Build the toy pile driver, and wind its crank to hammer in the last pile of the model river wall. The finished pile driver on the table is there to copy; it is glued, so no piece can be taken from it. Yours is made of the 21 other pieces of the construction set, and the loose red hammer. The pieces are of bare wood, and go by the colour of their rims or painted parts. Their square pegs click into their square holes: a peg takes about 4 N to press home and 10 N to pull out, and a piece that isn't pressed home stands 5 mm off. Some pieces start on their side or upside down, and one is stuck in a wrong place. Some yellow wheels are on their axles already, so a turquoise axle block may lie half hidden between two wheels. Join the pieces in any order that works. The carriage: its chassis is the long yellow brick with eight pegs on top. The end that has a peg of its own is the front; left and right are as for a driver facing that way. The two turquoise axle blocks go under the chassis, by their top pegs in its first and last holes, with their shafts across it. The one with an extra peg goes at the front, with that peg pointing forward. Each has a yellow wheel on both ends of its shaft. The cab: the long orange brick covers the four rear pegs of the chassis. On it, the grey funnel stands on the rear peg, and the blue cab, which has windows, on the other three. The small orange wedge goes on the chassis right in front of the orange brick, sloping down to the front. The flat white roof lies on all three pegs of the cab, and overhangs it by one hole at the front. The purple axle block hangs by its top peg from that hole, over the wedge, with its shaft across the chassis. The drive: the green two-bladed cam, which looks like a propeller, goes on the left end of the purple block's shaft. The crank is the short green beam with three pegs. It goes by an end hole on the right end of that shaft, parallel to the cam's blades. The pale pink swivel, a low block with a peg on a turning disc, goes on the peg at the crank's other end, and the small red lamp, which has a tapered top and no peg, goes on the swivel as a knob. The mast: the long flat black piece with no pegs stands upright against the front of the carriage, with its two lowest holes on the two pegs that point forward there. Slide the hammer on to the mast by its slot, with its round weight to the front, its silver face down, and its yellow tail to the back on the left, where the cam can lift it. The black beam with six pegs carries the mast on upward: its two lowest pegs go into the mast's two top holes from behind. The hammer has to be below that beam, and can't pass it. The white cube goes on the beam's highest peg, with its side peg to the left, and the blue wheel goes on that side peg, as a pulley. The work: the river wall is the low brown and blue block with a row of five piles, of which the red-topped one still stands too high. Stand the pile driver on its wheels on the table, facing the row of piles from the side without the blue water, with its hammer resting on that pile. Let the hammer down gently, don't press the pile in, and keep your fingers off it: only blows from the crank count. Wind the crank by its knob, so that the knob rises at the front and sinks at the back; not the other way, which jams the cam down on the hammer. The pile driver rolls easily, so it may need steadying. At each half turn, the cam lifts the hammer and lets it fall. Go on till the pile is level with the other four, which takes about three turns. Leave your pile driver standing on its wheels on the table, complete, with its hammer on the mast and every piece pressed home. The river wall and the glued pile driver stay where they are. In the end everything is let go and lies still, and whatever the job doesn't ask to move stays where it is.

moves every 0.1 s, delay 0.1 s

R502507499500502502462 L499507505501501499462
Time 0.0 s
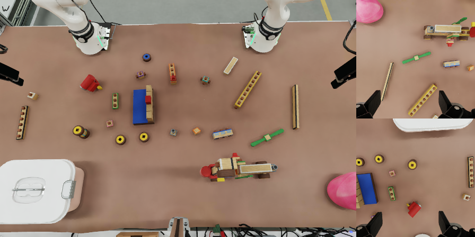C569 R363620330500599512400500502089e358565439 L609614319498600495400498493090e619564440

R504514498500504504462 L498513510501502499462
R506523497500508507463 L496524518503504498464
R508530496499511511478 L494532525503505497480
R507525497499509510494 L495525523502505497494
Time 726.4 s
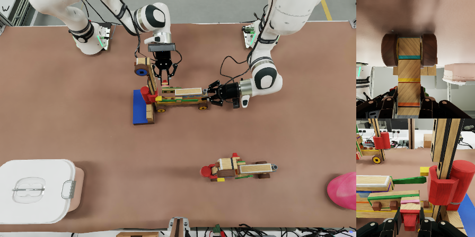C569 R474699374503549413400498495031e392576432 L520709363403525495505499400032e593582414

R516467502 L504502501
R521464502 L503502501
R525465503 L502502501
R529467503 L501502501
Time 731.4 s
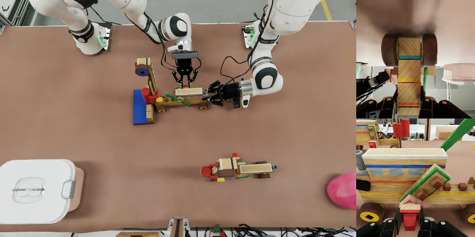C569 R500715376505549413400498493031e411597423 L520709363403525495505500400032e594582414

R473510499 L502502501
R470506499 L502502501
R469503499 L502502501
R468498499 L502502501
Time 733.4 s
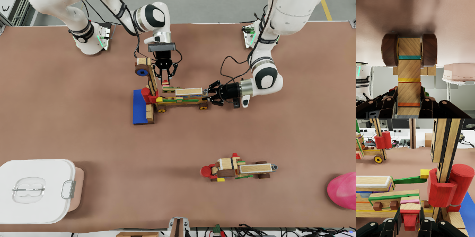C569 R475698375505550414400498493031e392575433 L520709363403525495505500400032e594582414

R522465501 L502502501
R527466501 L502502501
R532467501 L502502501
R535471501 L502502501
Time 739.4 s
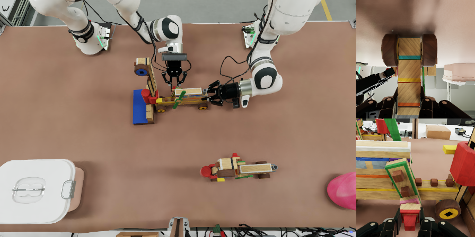C569 R483716375499550413400494497031e406591425 L520709363403526495505499400032e593582414

R477478498500496496490 L505502501
R479475498500497496490 L505502501
R481472498499497496490 L505502501
R484469498499497496490 L505502501
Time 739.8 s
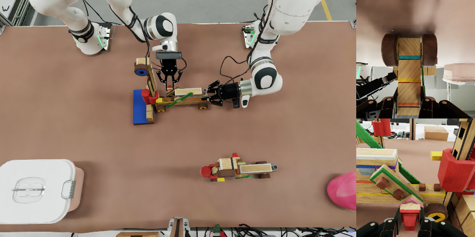C569 R478712375501550414400494496031e402585427 L520709363403526495505499400032e593582414

R487467499499498496490 L505502501
R491465499500498496490 L505502501
R495463500500498496490 L505502501
R498470499500498497490 L504502501
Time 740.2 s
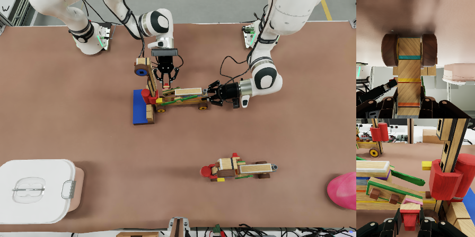C569 R475706375501550413400496496031e397580430 L520709363403526495505499400032e593582414

R500477499499497498490 L504502501
R502485499500497498490 L504502501
R502491499500497498490 L504502501
R503494499501498499490 L504502501
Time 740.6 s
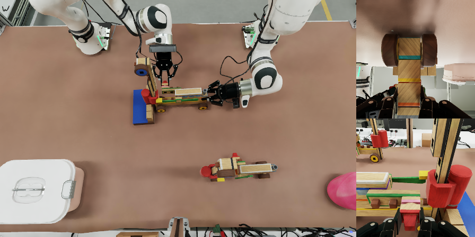C569 R474702375502549413400496496031e395577432 L520709363403526495505499400032e593582414

R503494499 L504502501
R503494499 L504502501
R502495499 L504502501
R503495500 L504502501
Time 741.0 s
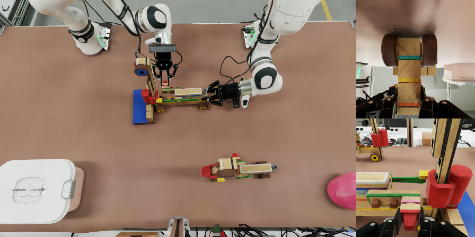C569 R474701375502550414400497495031e394577432 L520709363403526495505499400032e593582414

R503496500 L504502501
R503496500 L504502501
R503497500 L504502501
R502497500 L504502501
R502497500 L504502501
R502497500 L504502501
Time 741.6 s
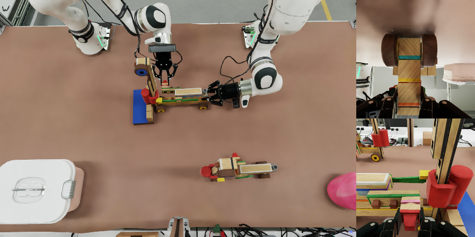C569 R474701375503551414400497495031e393576433 L520709363403526495505499400032e593582414

R502498500 L504502501
R502499500 L504502501
R502499500 L504502501
R502500500 L504502501
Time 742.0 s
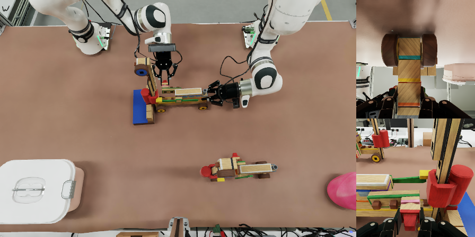C569 R474700375503550414400497495031e393576433 L520709363403526495505499400032e593582414

R502500500 L504502501
R502500500 L504502501
R502500500 L504502501
R502500500 L504502501
R502500500 L504502501
R502501500 L504502501
R502501500 L504502501
R504493500 L504502501
R505486500 L504502501
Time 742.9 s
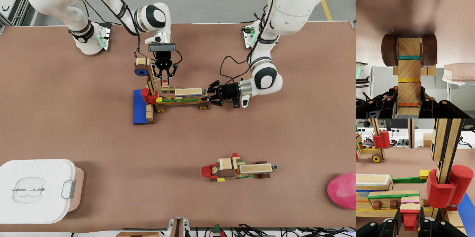C569 R474700375503550413400497494031e393576433 L520709363403526495505499400032e593582414

R508479500 L504502501
R510475500 L504502501
R513474501 L503502501
R514477502 L502502501
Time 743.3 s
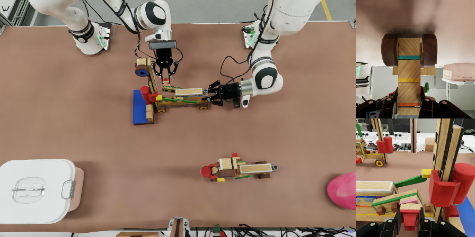C569 R477693374506546412400497492031e392574435 L520709362403525495505500400032e594582414

R514484502504502500490 L502502501
R508494502506504501490 L502502501
R502499501506506502490 L503502501
R503499501505507502490 L505502501
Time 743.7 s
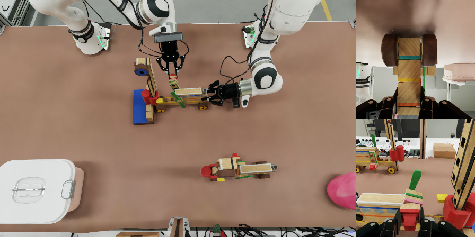C569 R485686375510546412401499488031e391573437 L520709363403526496504499400032e593582414

R508500501504507502490 L505501500
R512501501503506502490 L505501500
R514502501503506502490 L505501500
R515503501502507503490 L505501500
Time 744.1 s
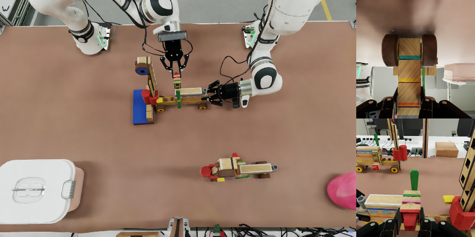C569 R490685375510548413401499488031e392574436 L520709363403526496504499400032e593582414

R517505501502507503490 L505501500
R519507501502506502490 L505501500
R520510502502506502490 L505501500
R521512502503505502490 L505501500
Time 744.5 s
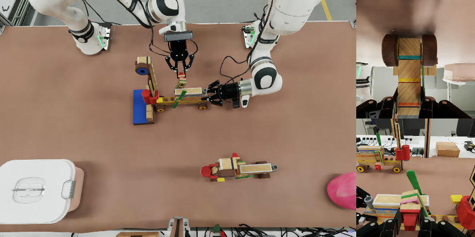C569 R495686376508548412401499490031e396578433 L520709363403526496504499400032e593582414

R521515502502504502490 L505501500
R522518502503504502490 L505501500
R521522502502503501490 L505501500
R521525502502503501490 L505501500
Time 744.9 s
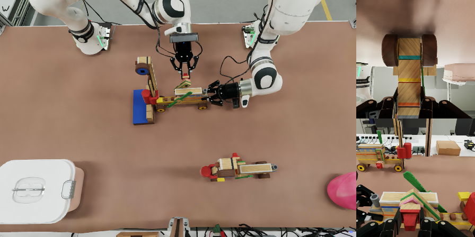C569 R500688376506548412400498492031e401582431 L520709363403525495505499400032e593582414

R519529502502502501490 L504501500
R517532501 L504501500
R515535501 L504501500
R512538501 L504501500
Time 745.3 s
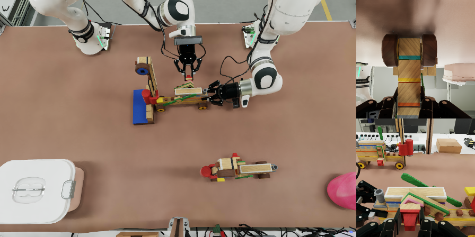C569 R504693376505548412400497493031e406587429 L520709363403525495505499400032e593582414

R508540501 L504501500
R504542500 L504501500
R500543500 L504501500
R496544500503502500490 L504501500
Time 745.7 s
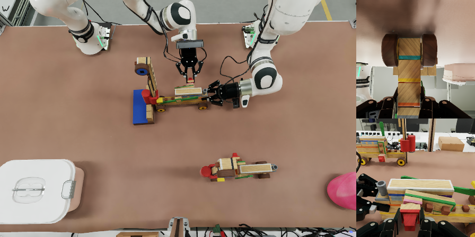C569 R506699376506548412400497492031e409591427 L520709363403525495505499400032e593582414

R491544499503502500490 L504501500
R486545499503503500490 L504501500
R481547498503503501490 L504501500
R475549498503503501490 L504501500
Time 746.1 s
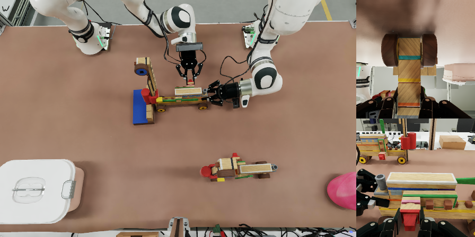C569 R506703376507547412400499491031e410593426 L520709363403525495505499400032e593582414

R469549498504503502490 L504501500
R464548497504503502490 L504501500
R464544497505504503490 L504501500
R462541496505505503490 L505501500
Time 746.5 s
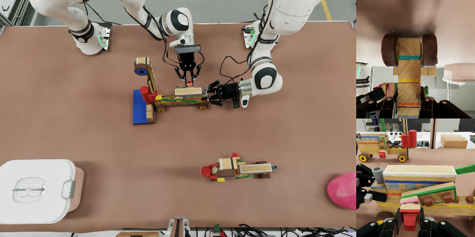C569 R504707377509545411401499489031e411594426 L520709363403525495505499400032e593582414

R460539495505505503490 L505501500
R458538495505505503490 L505501500
R456537495505506503490 L505501500
R457535495505506503490 L506501500
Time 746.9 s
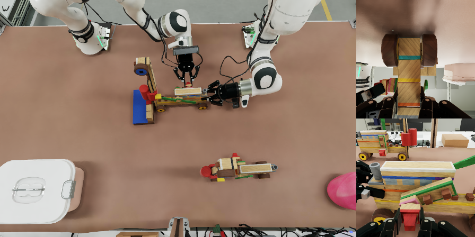C569 R503709377510545411401500488031e411594426 L519709363403526495504499400032e593582414

R456533494505506503490 L506501500
R454531494505506503490 L506501500
R453530494505507503490 L506501501
R456526494504507503490 L507501500
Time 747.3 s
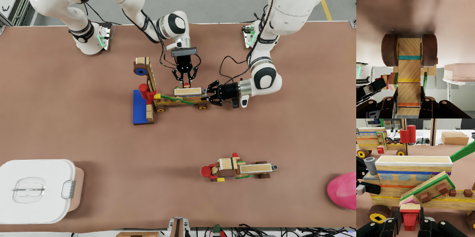C569 R501712377510547412401500488031e410594425 L519709363403526496504499400032e593582414

R461520494503507503490 L507501500
R465516494502506503490 L507501501
R468514494502506502490 L507501501
R469513494502506502490 L507501501
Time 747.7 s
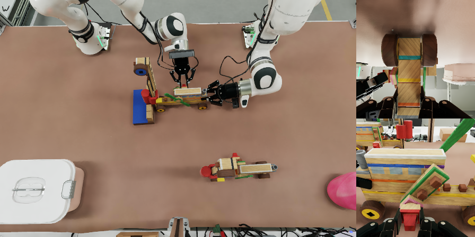C569 R498714377509548413401499489031e410594424 L519709363403526496504499400032e593582414

R470513494502506502490 L507501501
R473511495502506502490 L507501501
R481506496501505502490 L507501501
R490502499501503501490 L507501501
